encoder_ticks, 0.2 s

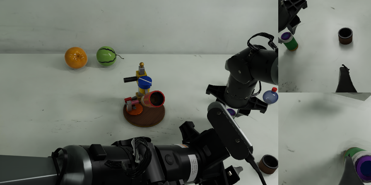R joints 14 120 -87 -20 49 57, 461 -237 59, 30 -19 -93, -51 -86 1, 32. L joints -59 102 -62 22 -4 -6, 251 -141 152, 39 -75 -53, -92 -34 -19, 42. Camera 18 28 527, 74 -2 -67, -1 -100 1
2210,3413,1054,1816,2608,2691,32,1374,3208,1341,2297,1998,1979,42

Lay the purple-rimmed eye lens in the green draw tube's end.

2218,3359,1063,1825,2627,2667,32,1374,3208,1341,2297,1998,1979,42
